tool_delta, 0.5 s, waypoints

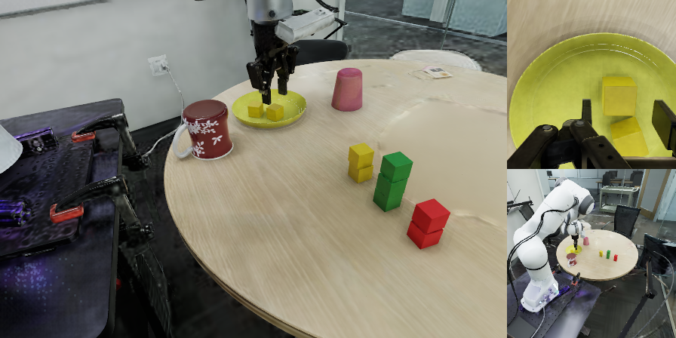R 22 314 681, 0 100 0, -69 0 -73, 54. Camera 375, -5 61 79, 100 9 0

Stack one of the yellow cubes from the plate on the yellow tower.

R500501534500500499501
